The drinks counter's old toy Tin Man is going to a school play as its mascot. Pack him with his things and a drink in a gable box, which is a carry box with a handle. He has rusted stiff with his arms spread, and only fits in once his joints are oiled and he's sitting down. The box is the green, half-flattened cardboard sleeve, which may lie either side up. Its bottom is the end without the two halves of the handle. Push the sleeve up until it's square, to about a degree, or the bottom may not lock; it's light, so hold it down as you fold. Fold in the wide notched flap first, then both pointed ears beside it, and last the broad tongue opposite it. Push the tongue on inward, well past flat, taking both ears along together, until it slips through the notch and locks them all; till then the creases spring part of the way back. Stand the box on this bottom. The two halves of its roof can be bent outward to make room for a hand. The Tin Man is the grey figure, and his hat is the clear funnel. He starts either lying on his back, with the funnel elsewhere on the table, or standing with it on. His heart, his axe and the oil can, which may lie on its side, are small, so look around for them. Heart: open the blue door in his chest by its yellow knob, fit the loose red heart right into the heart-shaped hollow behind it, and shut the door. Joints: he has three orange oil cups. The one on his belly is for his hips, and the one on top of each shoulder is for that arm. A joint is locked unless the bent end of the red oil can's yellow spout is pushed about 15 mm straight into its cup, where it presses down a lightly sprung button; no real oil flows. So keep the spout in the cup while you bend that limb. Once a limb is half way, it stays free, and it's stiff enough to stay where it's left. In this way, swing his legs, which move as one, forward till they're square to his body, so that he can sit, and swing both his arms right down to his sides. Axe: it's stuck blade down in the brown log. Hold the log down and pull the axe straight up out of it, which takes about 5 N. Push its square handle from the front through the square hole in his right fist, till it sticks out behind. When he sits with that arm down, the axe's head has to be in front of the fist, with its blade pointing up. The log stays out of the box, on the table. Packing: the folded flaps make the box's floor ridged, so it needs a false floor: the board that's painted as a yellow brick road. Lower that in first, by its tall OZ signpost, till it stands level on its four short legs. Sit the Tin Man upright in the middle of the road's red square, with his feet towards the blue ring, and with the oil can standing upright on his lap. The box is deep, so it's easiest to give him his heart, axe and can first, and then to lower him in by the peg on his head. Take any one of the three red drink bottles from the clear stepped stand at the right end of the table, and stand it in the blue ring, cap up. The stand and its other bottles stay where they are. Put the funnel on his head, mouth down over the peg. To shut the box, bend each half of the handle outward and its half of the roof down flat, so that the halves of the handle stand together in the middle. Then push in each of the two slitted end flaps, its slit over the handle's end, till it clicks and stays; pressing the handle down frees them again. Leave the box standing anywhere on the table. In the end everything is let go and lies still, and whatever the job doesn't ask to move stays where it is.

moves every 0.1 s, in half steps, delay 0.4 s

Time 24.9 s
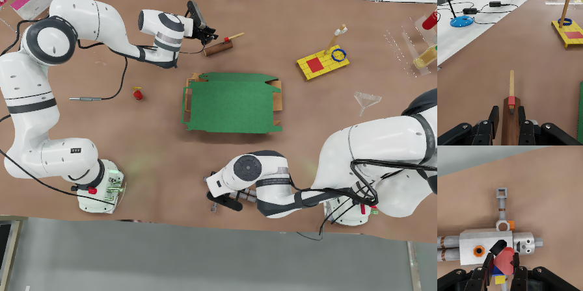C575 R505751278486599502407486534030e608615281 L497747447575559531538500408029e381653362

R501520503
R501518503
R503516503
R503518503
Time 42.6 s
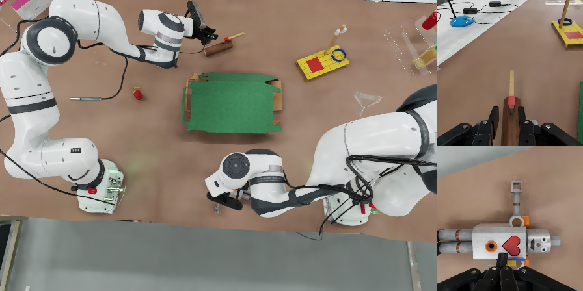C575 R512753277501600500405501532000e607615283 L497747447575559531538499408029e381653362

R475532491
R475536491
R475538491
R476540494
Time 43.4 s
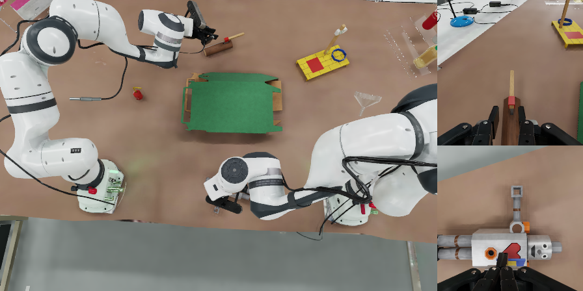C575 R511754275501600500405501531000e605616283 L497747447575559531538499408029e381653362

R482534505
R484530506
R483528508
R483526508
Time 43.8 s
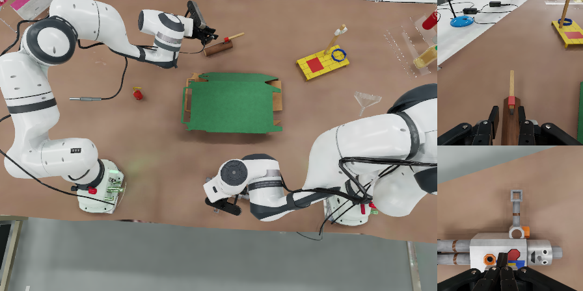C575 R510756274501600499405501531000e604617284 L497747447575559531538499408029e381653362

R483526508
R483526508
R483526508
R483524508
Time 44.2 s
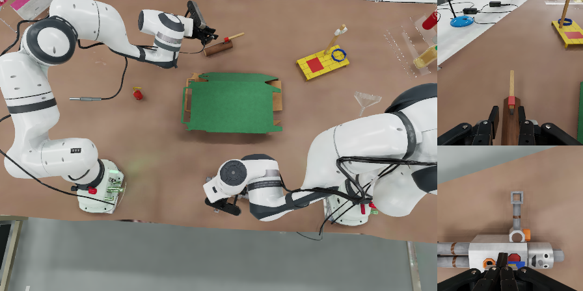C575 R510756273501600499405501531000e603617284 L497747447575559531538499408029e381653362

R486516507
R486506503
R490498502
R493494501
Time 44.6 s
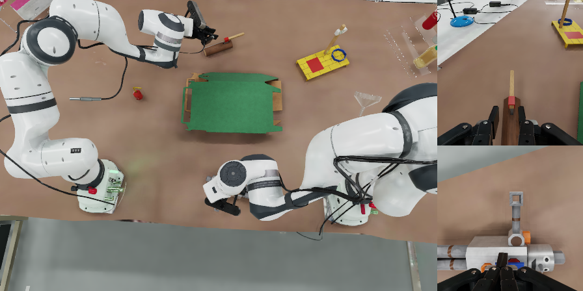C575 R510759274501600500405501532000e602618285 L497747447575559531538499408029e381653362

R496492500
R498490499
R496490498
R496490498
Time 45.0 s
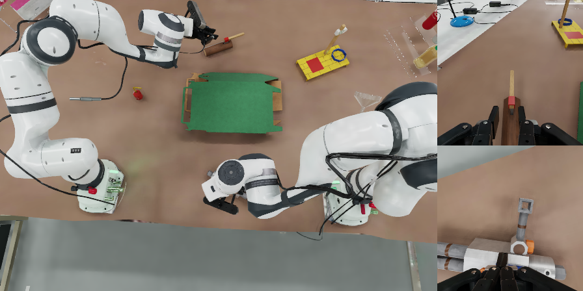C575 R509761274501600499406501533000e599619286 L497747447575559531538499408029e381653362

R496464498
R496440498
R499416497
R504396495
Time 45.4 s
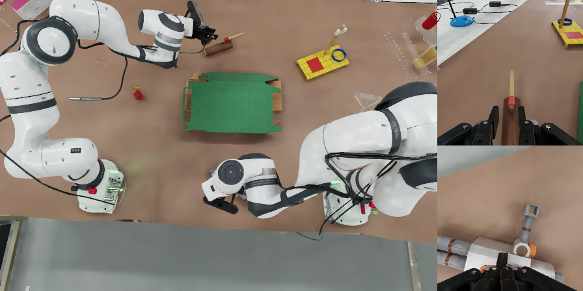C575 R509761275501600499406501533000e600619286 L497747447575559531538499408029e381653362

R519382526498516499500
R531374555496534500500
R543396591492558503500
R551422614491576505500
R558450621489588504500
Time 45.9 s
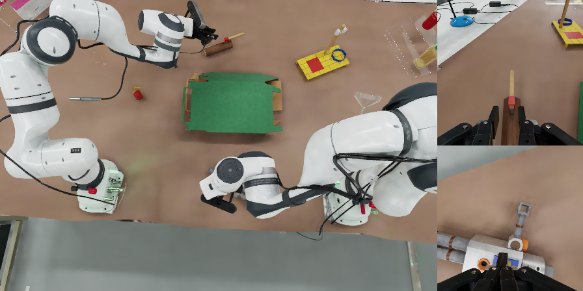C575 R507752276499600500407499536000e605616284 L497747447575559531538499408029e381653362

R562466619488594501500
R559472615488596503514
R551472612488596503508
R548472610487598505511
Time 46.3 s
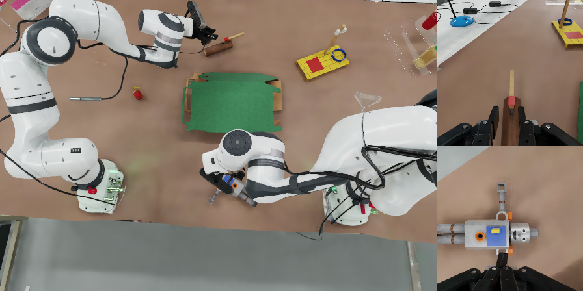C575 R510740294496600497425499566000e614613282 L497747447575559531538499408029e381653362

R543472611487598505500
R541472612489598506513
R536472612489598506507
R529474613489598506512
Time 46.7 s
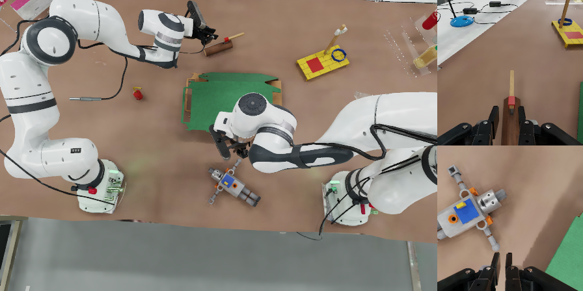C575 R517739315494600494466504594009e618612284 L497747447575559531538499408029e381653362

R522474614488598508506
R510478616488598508510
R503484619488598508506
R492494623485598509510
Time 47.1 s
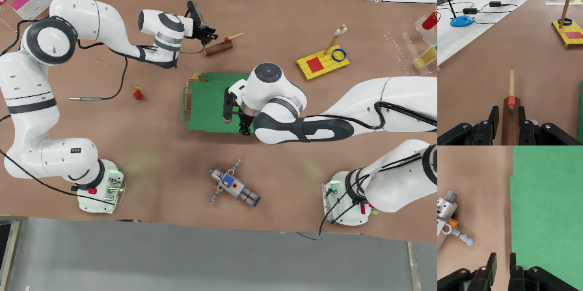C575 R525738336490599493516508598023e620612287 L497747447575559531538499408029e381653362

R484500626485598509506
R479504628485598509510
R475504631485598509506
R473504632485598509510
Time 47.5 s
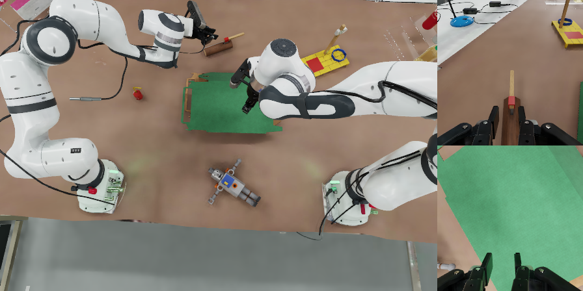C575 R529736356485599496562513577035e619613292 L497747447575559531538499408029e381653362

R474502635487598510506
R473502637487598510510
R475502637489598510506
R474502639488598512510
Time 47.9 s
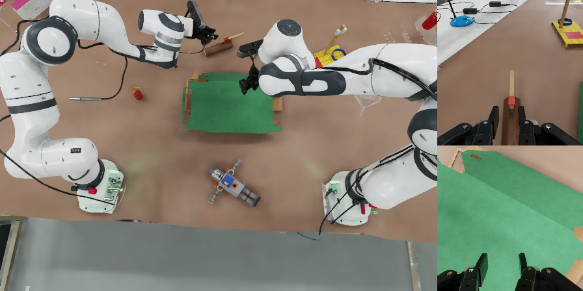C575 R530738377481598499591518536048e616616301 L497747447575559531538499408029e381653362

R476502640490596513506
R475502642490596513508
R473500641490596513500
R466502642491598516500
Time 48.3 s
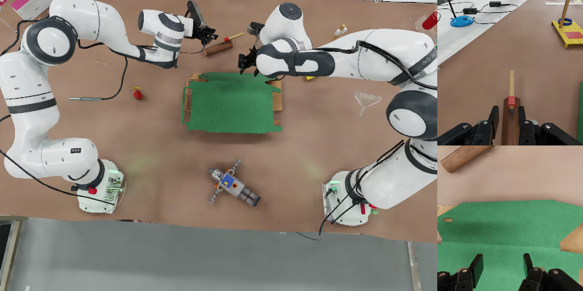C575 R531740398478597504596523485060e611621311 L497747447575559531538499408029e381653362

R458504641491598516500
R443514641493588516500
R431522642493580516500
R406540645494552513500
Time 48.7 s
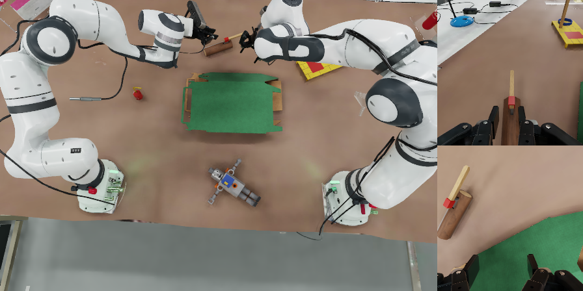C575 R532742420477597512575525439068e606629320 L497747447575559531538499408029e381653362

R394546637493530510500
R401540607494512508500
R420518574497506507500
R440490543499502508500
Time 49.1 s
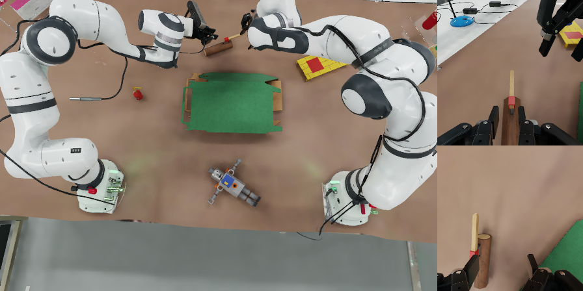C575 R529746441479595521542528414068e598642329 L497747447575559531538499408029e381653362

R460474517495502507500
R472470503495500507500
R479470497493500506500
R482476492493500506500
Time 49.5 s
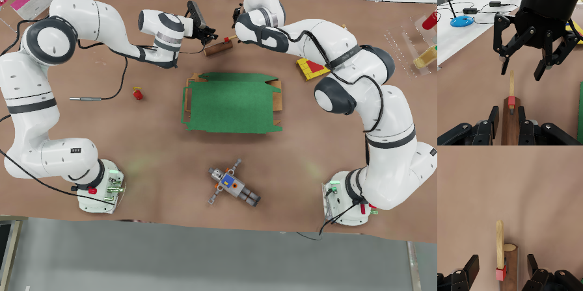C575 R520755454480595522538529412068e592659338 L497747447575559531538499408029e381653362

R484480491493500506500
R484482491493500506500
R484482491493500506500
R484480491493500506500
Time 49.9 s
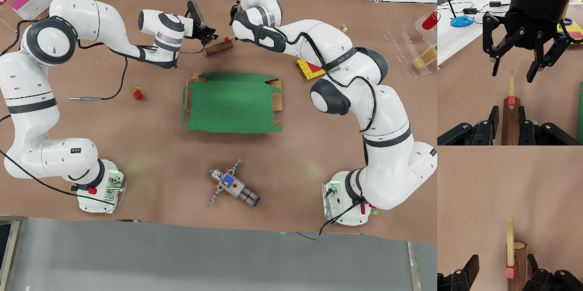C575 R518753456479595523538529412068e592663339 L497747447575559531538499408029e381653362

R483480488493500506500
R483480488493500506500
R483480488493500506500
R483480488493500506500
R483480488493500506500
R485482489493500506500
R490486493494500504500
R493492495
R497498497
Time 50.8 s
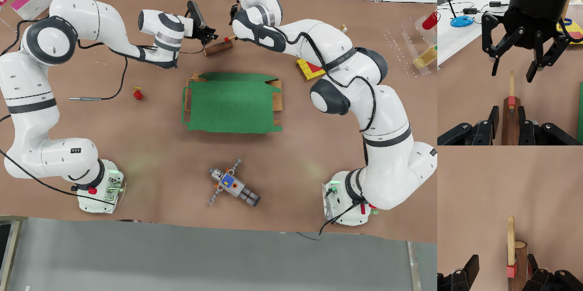C575 R518753455478595522537529412068e592663340 L497747447575559531538499408029e381653362

hold
hold
hold
hold
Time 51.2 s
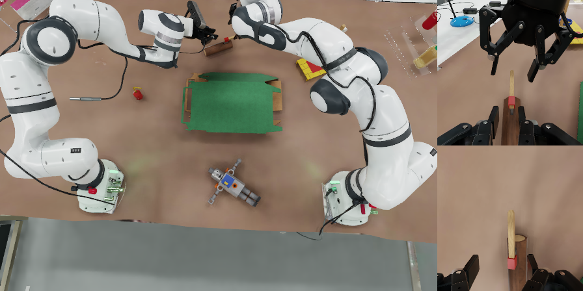C575 R516751455477595520536527411068e592663340 L497747447575559531538499408029e381653362

hold
hold
hold
hold
R495524498499498497500 L511518505
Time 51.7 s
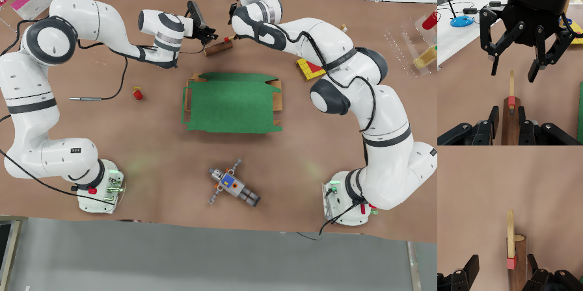C575 R517751455477595520536527411068e592664340 L497747447575559531538499408029e381653362

R492548499496500494500 L521534507
R491570500493500490500 L532550512
R489580504493502490500 L541560516
R492560509497502492500 L534550517
R496552514502504495500 L532546521
R498544514504504495500 L529540524
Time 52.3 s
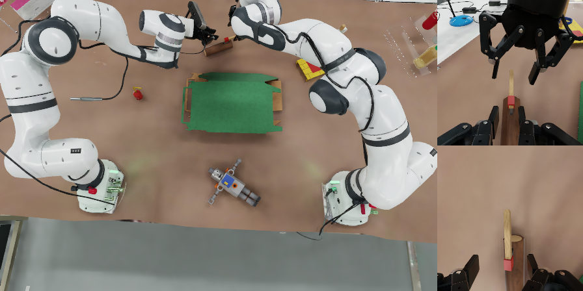C575 R516756453479596516537523410068e591667341 L499749447575559531538500408029e383655363

R501538513504504495500 L527536523
R501528513505504498500 L524530519
R503522512505504498500 L523528517
R503516512505504498500 L521526516
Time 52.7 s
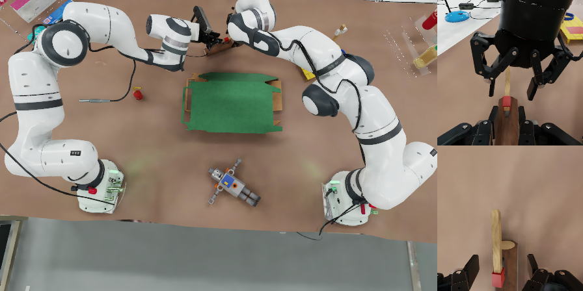C575 R515766453481597513538520410068e590676343 L503756448575559530538499408029e387660365

R501512513505504498500 L520526515
R499512513505504498500 L520526515
R499512513505504498500 L518526514
R500514511505504498500 L519524512
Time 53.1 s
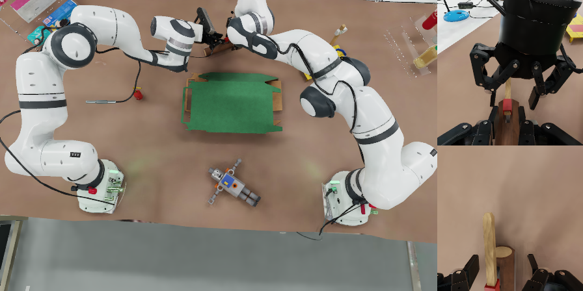C575 R515770452481597513538519410068e590680343 L506759449574559531538500408029e391664365

R501510512505504498500 L517522512
R501506512505504498500 L514518508
R501502512507504499500 L510514507
R501500512507504499500 L507512505
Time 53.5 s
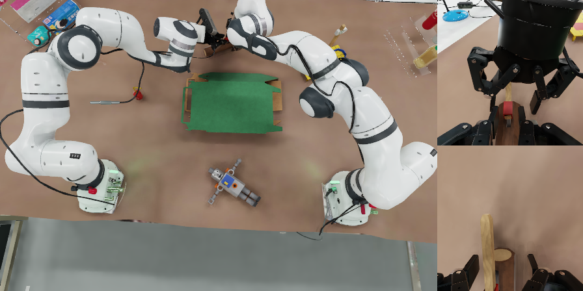C575 R515772453481597513538519410068e590682343 L508761450574559531538501408029e393666365

R500500511507504499500 L505512504
R500500511507504499500 L503512503
R500500511507504499500 L504512502
R500500511507504499500 L504512502
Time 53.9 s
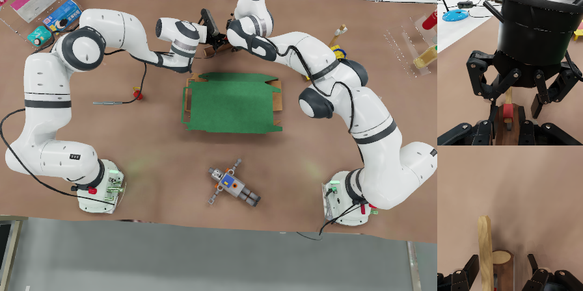C575 R515773453481597513539519410068e590682344 L509761451574559532538502408029e394667366

R500500511507504499500 L504510502
R502500510505502498500 L504506502
R502502505 L504506500
L504506500
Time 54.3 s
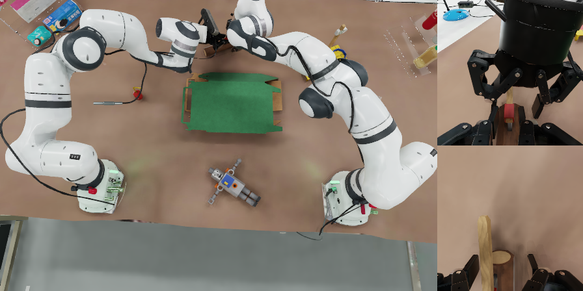C575 R515773453481597513538520410068e590683344 L509762451574559532539501408029e394668366

L504506500
L504506500
L504506500
L504506500
